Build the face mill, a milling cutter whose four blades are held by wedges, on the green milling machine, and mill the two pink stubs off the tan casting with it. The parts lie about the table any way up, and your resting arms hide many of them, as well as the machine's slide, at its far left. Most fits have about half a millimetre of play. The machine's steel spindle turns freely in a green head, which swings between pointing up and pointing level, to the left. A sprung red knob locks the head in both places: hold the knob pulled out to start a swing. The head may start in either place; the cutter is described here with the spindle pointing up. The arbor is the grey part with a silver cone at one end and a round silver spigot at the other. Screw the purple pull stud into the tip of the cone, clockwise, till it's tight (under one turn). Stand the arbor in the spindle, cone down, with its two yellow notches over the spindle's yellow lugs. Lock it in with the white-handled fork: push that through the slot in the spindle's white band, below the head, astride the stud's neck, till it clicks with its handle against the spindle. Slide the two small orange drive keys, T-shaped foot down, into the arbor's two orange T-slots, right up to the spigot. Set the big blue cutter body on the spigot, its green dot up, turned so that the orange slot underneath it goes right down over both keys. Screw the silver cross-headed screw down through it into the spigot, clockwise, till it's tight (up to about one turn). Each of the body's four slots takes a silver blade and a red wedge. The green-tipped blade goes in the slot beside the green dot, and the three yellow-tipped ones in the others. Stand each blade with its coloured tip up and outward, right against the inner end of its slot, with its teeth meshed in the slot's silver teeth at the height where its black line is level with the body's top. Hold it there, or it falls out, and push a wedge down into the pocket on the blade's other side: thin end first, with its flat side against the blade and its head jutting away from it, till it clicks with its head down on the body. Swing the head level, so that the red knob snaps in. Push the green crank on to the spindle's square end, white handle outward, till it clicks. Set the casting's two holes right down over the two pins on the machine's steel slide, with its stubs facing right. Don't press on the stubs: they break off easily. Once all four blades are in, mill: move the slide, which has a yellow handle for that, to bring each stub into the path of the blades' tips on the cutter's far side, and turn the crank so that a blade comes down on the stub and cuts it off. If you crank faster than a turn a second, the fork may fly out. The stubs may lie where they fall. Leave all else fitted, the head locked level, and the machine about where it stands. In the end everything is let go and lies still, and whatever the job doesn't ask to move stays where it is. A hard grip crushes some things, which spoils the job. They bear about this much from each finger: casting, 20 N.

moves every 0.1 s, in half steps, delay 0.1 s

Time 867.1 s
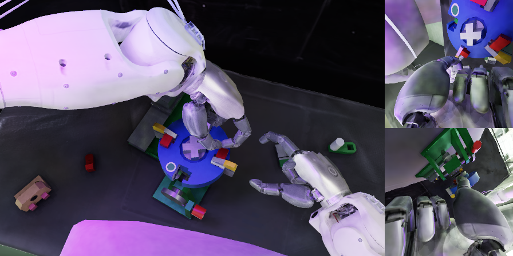C566 R539658300422556528472509404077e607616196 L514631300499587450584528546000e423562284

R517516513497492476500
R515514513495492479500
R515514513495494479500
R517514513497494476500
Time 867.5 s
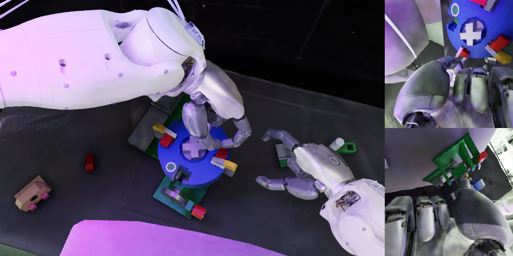C566 R542662302431569522479510403077e607615199 L514631300499587450584528546000e423562284

R517514513497492478500
R517514513497492478500
R517514513497494476500
R515514513495494479500
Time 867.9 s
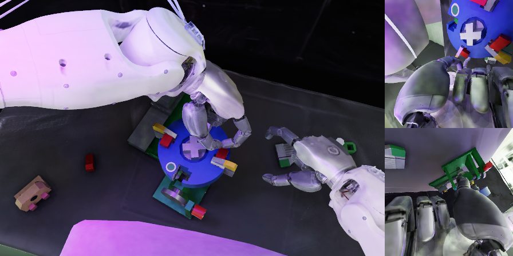C566 R546665305443581516487511401077e607615203 L514631300499587450584528546000e423562284

R515514513495492479500
R517514513497492476500
R515514513497494478500
R515514513497494478500
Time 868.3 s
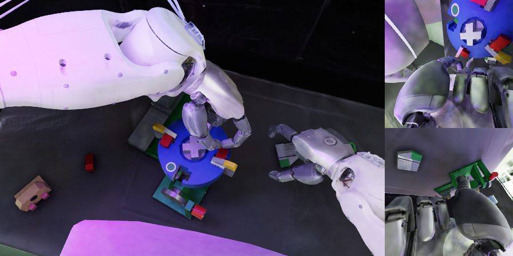C566 R550668308457590511494509401077e606614207 L514631300499587450584528546000e423562284

R517514513497492478500
R515514513496492480500
R515514513495494479500
R515514513497494476500
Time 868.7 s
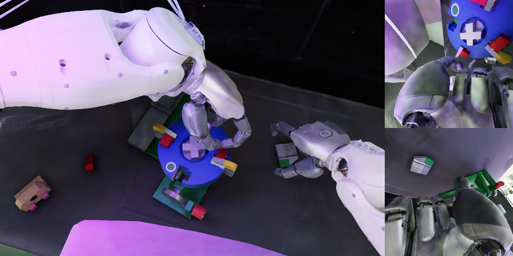C566 R553672310472596506500507400077e605614212 L514631300499587450584528546000e423562284

R515514513497492478500
R513512511498492480500
R512512510498494482500
R510512508497496484500
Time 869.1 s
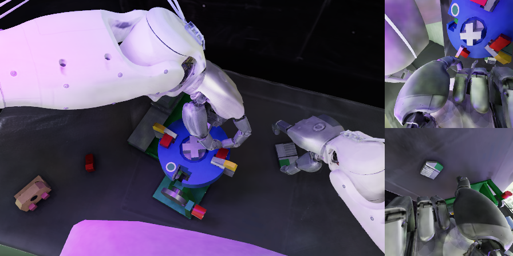C566 R557675313488599503507504400077e604613217 L514631300499587450584528546000e423562284

R510510508497496486500
R508506506498496490500
R505508503499498494500
R503510503499498496500
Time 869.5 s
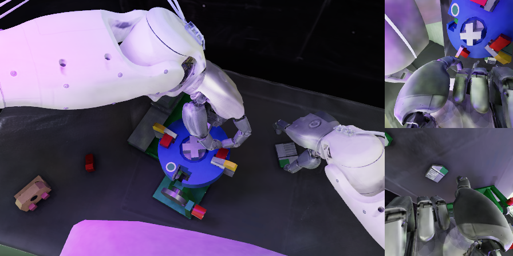C566 R559677314497600501509501400077e602613220 L514631300499587450584528546000e423562284

R503510503499498496500
R503510503501498496500
R502508502501500496500
R502508502499500496500
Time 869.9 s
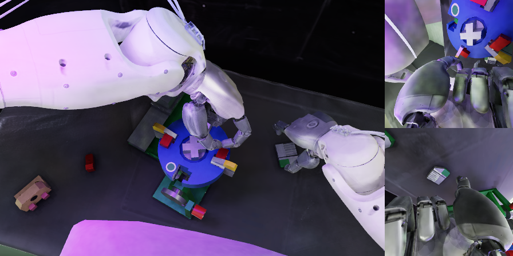C566 R559679315500600501510501401077e602613221 L514631300499587450584528546000e423562284

R502508502
R502506502499498496500
R502506502
R500506502
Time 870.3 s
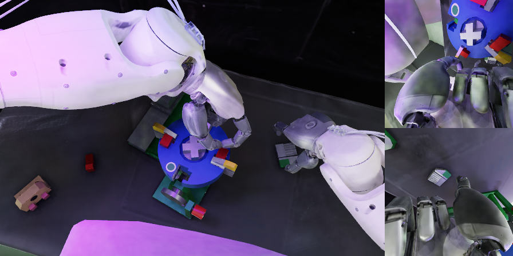C566 R560680315502600500511500401077e601613222 L514631300499587450584528546000e423562284

R500506502499500496500e500490508
R502508502e500488510
R503504505502498498500
R502506502
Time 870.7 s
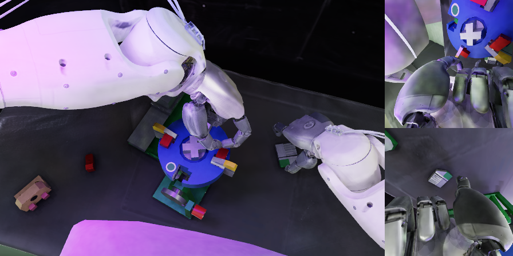C566 R560682315504600500512499401077e601612223 L514631300499587450584528546000e423562284

R502506502499498496500
R502506502
R500504502
hold
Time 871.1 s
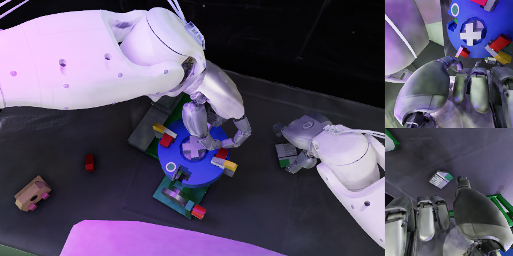C566 R561683316506600500512499401077e601612224 L514631300499587450584528546000e423562284

hold
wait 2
R500506500
R502512502
R504512501
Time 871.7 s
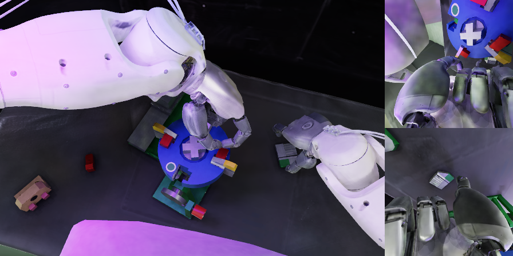C566 R561684316506600500513499401077e601613224 L514631300499587450584528546000e423562284

R502510500500498500500
R502510500
R502510500
R502508500500498500500e501490506
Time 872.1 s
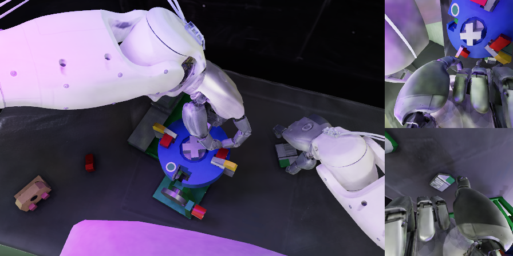C566 R562686316506600500513499401077e600613225 L514631300499587450584528546000e423562284

R502508502e502488508
R503502503
R500504500
R500506500
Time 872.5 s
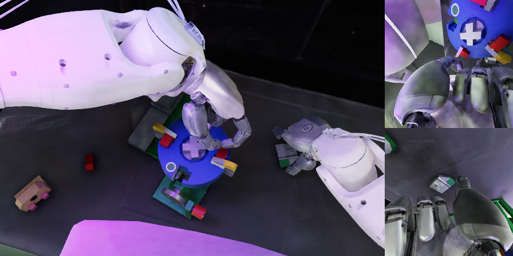C566 R562688316506600500514499401077e600612225 L514631300499587450584528546000e423562284

R500506500
R500506502
R502508502
R500508500
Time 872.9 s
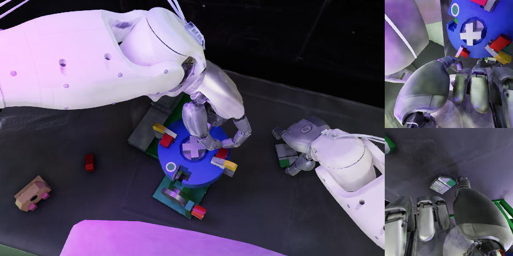C566 R562689316506600500514499401077e600612226 L514631300499587450584528546000e423562284

R500506500
R500506500
R500506500
Re501492506
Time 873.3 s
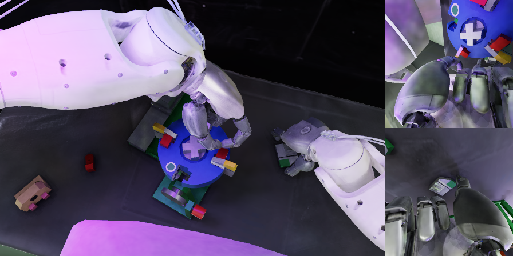C566 R562690316506600500514499401077e599613226 L514631300499587450584528546000e423562284

Re501490506
hold
hold
hold
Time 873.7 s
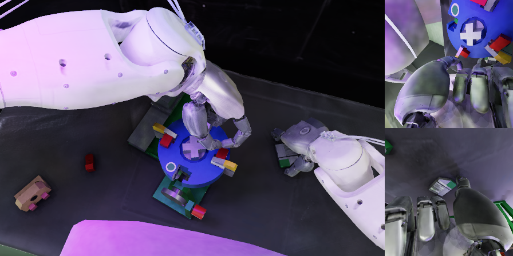C566 R562691316506600500514499401077e600612227 L514631300499587450584528546000e423562284

hold
R500502500
R500502500
R500502500
R500504500
R500504500
R500504500
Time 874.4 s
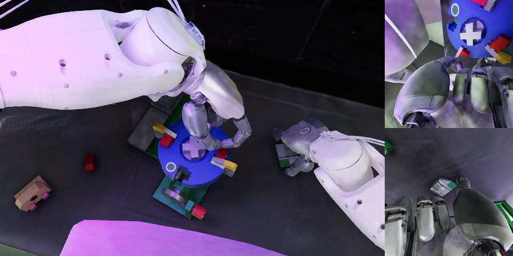C566 R562691316506600500514499401077e599612227 L514631300499587450584528546000e423562284

hold
R500500500
hold
R500500498
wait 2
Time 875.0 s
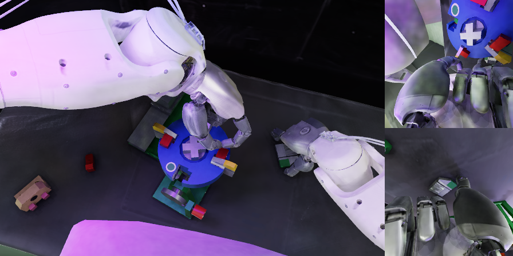C566 R562691316506600500514499401077e599612227 L514631300499587450584528546000e423562284

hold
R502500500500500500460
R502498498500500500460
R500498498500500500460
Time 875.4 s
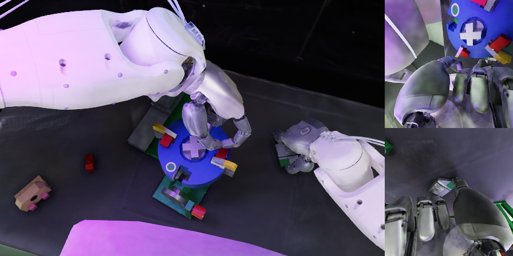C566 R562691316506600500514499401057e600612227 L514631300499587450584528546000e423562284

R500500500500500500460
R500500502500500500460
hold
hold
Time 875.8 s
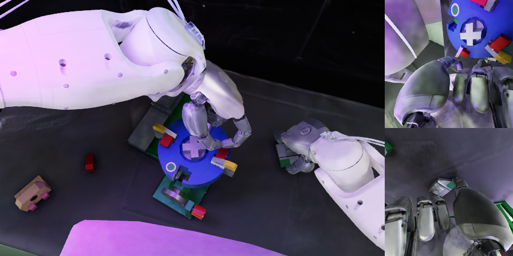C566 R563691316506600500514499401057e600612226 L514631300499587450584528546000e423562284

hold
R498488500 L502496502501500496500
R498476498498500502490 L507494503504502491500
R502472500 L507494505504502491500
R502472500498502502490 L507494505504502491500
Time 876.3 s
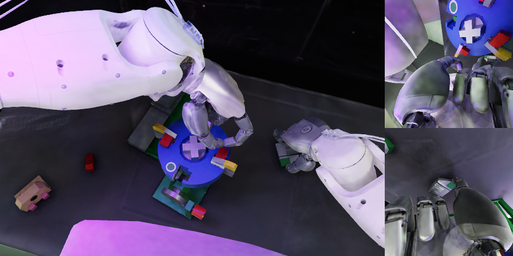C566 R562689316505600499514498401057e600611226 L515630300501587451585524546000e422562284

R502472500 L509496504504502491500
R502472500 L509496502505502493500
R500472500498502502490 L507494503504502491500
R502484500 L503496503e490514500
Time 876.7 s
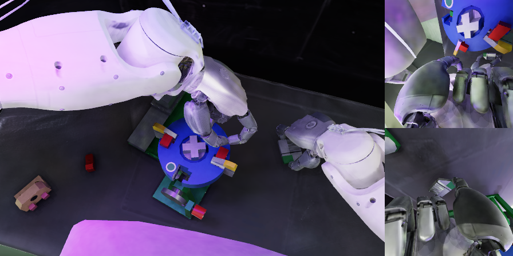C566 R562682315504600498514498401057e602609225 L517629301507589455588517545000e421563284

R502484498499500504490 L505498503503500495529
R499476496497502507490 L507496503505500493529
R500472498497504507490 L507494503504502491517
R499474496497502507490 L507496505504502491500
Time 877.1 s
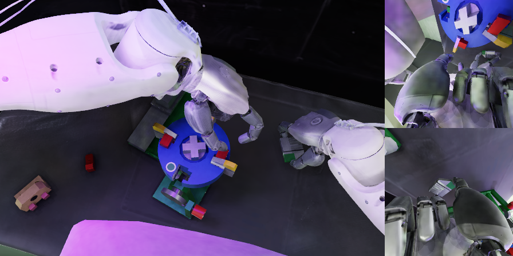C566 R562677315500600497512497401057e603607224 L518628301511589457589511545026e420565284

R499474496497502507490 L507496505505500493500
R502472498498502509490 L507494505505500493500
R502472498498502509490 L509494504504502491500
R502484498 L504498501503502493500
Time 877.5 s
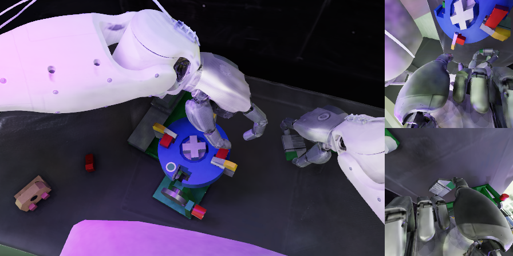C566 R561671314494600495511496401057e604605223 L520626302516590460589504544027e419565284

R500484498499502504490 L503498503503500495500
R499476496497504507490 L507494505503500493500
R499472496495504507490 L509494504504502491500e492516502
R499474496496502509490 L507494503504502491500e492518502
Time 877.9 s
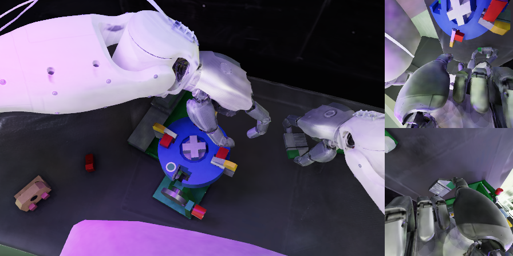C566 R561667313489599493510494401057e605604221 L521625303521590462590498544027e418566284

R499472496498502509490 L507496503504502491500
R499472496498502509490 L509494504504502491500
R499474496498502509490 L507494505504502491500
R499474496495504507490 L507496505504502491500
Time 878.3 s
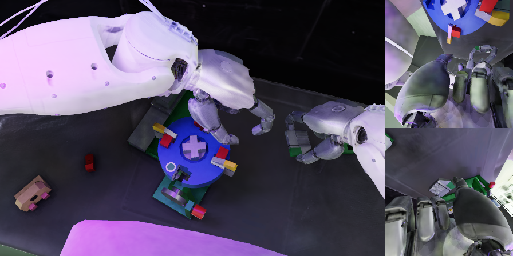C566 R561661312482598491509493401057e606603220 L523624304526590464590490542027e417569284

R499474496495504507490 L507496503504500491500
R499474496498502509490 L509494502505500493500
R501472496496502509490 L509494504505502493500
R501472496496504509490 L509494504506502490500
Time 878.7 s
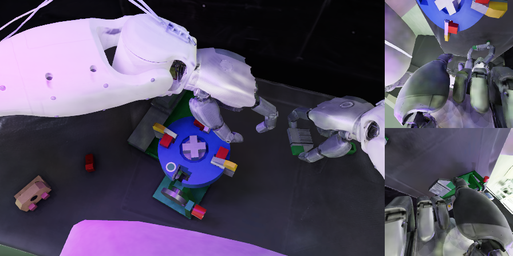C566 R560655311476596489507490401057e607602219 L525623304532589467590483541027e417570284

R499472496498504509490 L507494505506502490500
R499476496497502507490 L507496505504500491500
R500476498497502507490 L507496505502502491500
R499474496496504509490 L507494505504502491500
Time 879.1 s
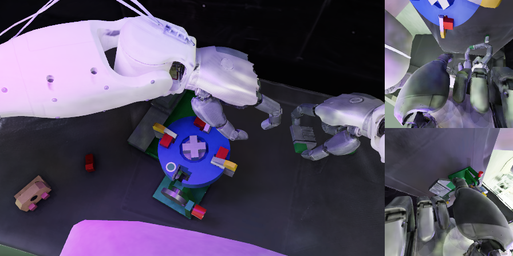C566 R560650311470595487506488401057e608600218 L527622305537588470589476539027e417571284

R499474496496504509490 L509494502504502491500
R499474496498502509490 L509494504504500491500
R499472496498502509490 L509494504504502491500
R499472496496504509490 L507496505505502493500
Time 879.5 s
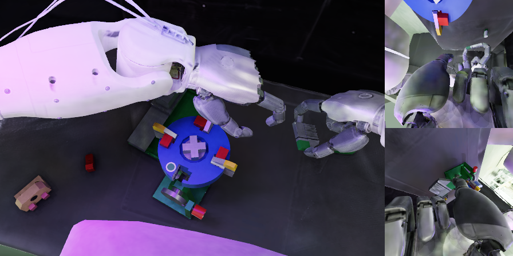C566 R559644310463592485505486401057e608599217 L528620306543586472587468537027e417572284

R499476496497504507490 L507496503505502493500
R501476496497502507490 L509494502504502491500e496516501
R501474496496502509490 L509494502504502491500e498516500
R499474496496504509490 L507496505504500491500
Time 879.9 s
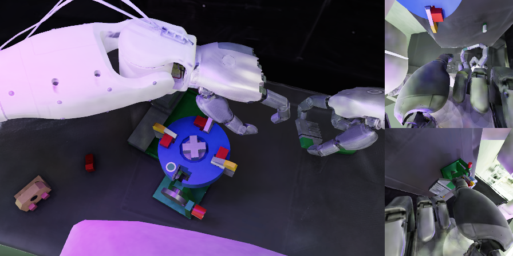C566 R559638309457589484504484401057e609599216 L530619306548584474586462534027e417574285

R499472496498504509490 L507496505504500491500
R499472496498502509490 L507496505504502491500
R499474496496502509490 L509494504506502490500
R500476498495502507490 L509494502505502493500
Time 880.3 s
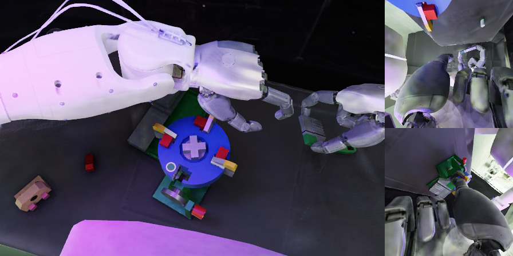C566 R558633308451585482503482402057e610597215 L532618307553581476583455532027e417576285

R502476498497504507490e505482497 L507496503505502493500
R499474496498504509490e505480495 L507496503504502491500
R502472498498504509490 L509494504504502491500
R499474496496502509490 L509494504504502491500
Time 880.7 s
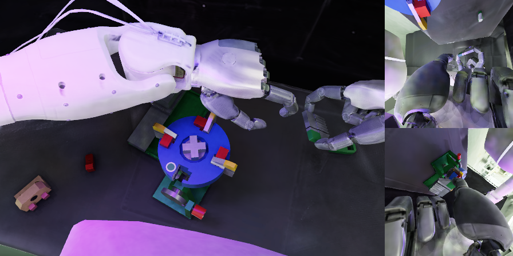C566 R558627307445582482502479402057e610595215 L533617308558578478580448529027e418577285

R499474496496502509490 L509494502504502491500
R499474496497504507490 L509496502505502493500
R501476496497504507490 L507496503505500493500
R502486498 L504498501
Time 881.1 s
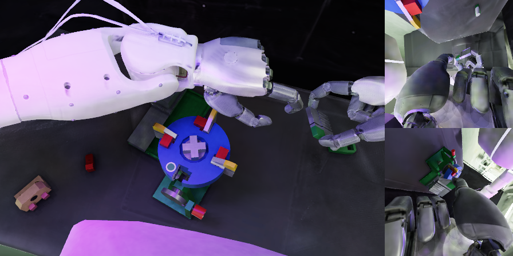C566 R558621306440577481502477403057e611594214 L535616309563575480577443527027e419578286

Re502484500 L507496503504502491500
Re502484500 L513492505507502486500
L513492503506502488500
L512492506506502488500
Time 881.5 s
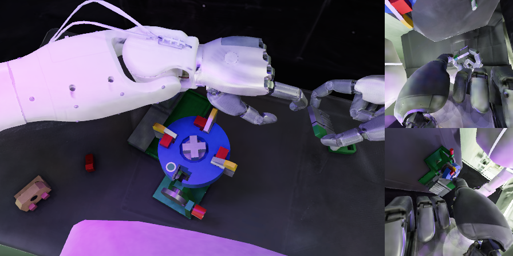C566 R558620306439577481501476403057e611592213 L537614310568571482573436524027e420580286

L511496504506502488500
L510500500503502493500
L510502500501502496500
L510502500503502495500
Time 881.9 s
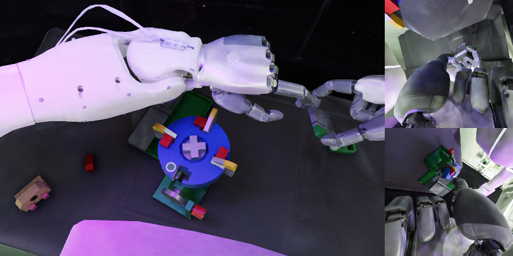C566 R558620306439577481501476403057e611592213 L539614310572567483569431521027e422582286

L510502500
Re502484500 L508502500502500498500
Re502484500 L506502499
L506502501501500496500
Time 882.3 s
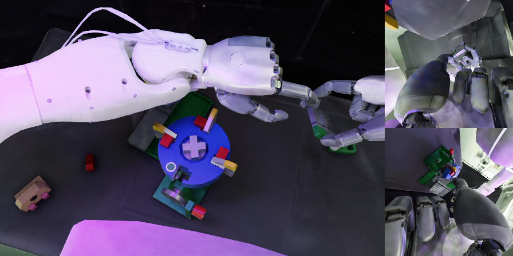C566 R558620306439576481501476403057e611591213 L541614310574566484568429519027e423583287

L508500500
L508502498502502498500
L506502501
L506502501502500498500
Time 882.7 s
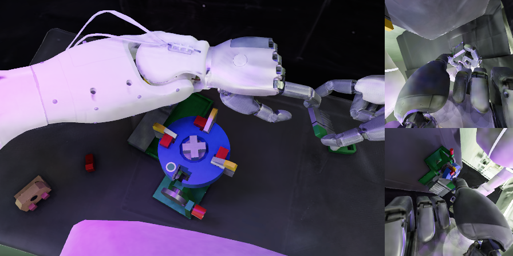C566 R558620306439577481501476403057e611590213 L543614310575564484566427518027e425584287

L506500501503500495500
L506502501
L508502500
Re500486500 L508502500502500498500
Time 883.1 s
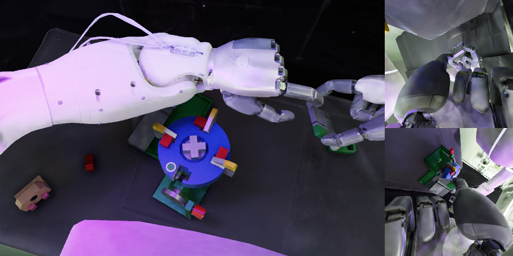C566 R558620306439577481501476403057e611590213 L544615311576563485565426517027e426585287

Re500486500 L504500499
hold
hold
hold
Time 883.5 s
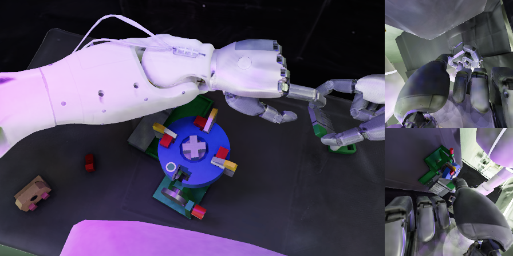C566 R558620306439576481501477403057e611589213 L545615310577562485564425516027e427585287

hold
hold
hold
hold
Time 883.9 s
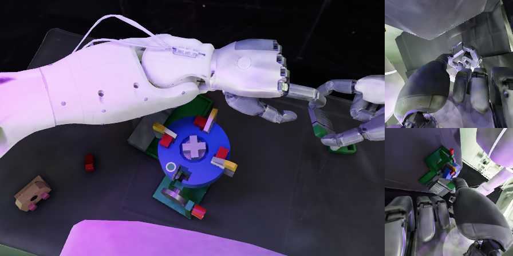C566 R558620306439577481501476403057e611588213 L545615310577562485564425517027e427585287

L506506499
L512510497498498498500
L513510495
L511508495498496500500
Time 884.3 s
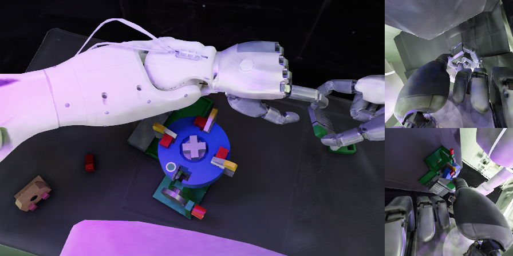C566 R558620306439577481501476403057e611588213 L546616310578561485563424518027e428586288

L509508496
L507508496
L508508498500498498500
L506506499
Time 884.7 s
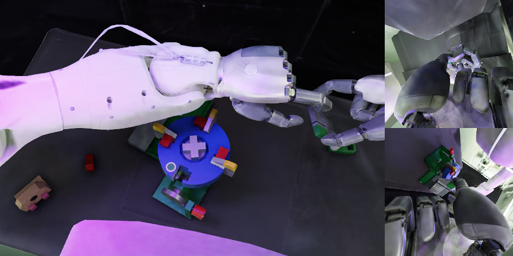C566 R558620306439577481501476403057e611588213 L548617310578561487563424519027e429586288

L505506497
L505504497
L506504499
L506506499
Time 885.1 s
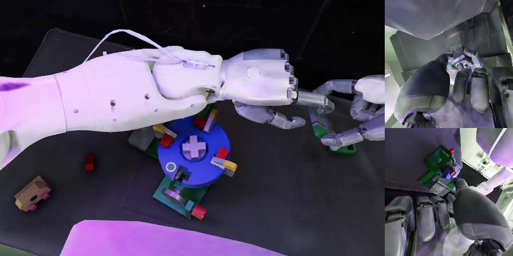C566 R558620306439577481501476403057e611588213 L549618309578561487562424520027e430587288

L506506499
L506506499
L505506497
L506504499
